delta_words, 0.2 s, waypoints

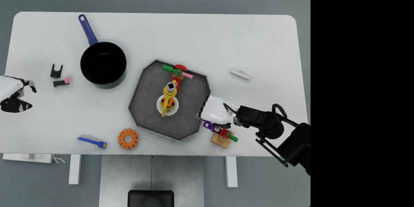R 188 942 169, -11 94 -33, -89 6 45, 29, tips -54 113 196, -55 178 187, -64 128 153, -84 130 144, -104 131 134. L -390 843 227, 63 77 -12, 19 0 98, 40, tips 39 122 193, 43 186 194, 56 131 159, 76 135 150, 96 137 141. Camera 993, 0 97 24, 100 0 0

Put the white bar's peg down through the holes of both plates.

R right 8 up 18 away 15 cw 1 open 4t500501500i500499500 L right 0 tipaway 0 open 5t500501500i500499500
